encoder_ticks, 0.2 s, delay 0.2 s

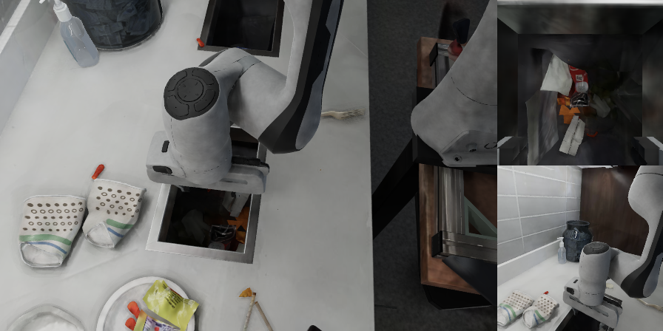R joints -6 36 26 -133 -48 160 13, 435 219 10, 0 0 -100, 100 5 0, 78. Camera 312 501 667, 8 -46 -88, -98 -18 0
1979,2460,2340,537,1503,3864,2197,78

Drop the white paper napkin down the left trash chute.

1950,2423,2368,516,1539,3850,2169,78
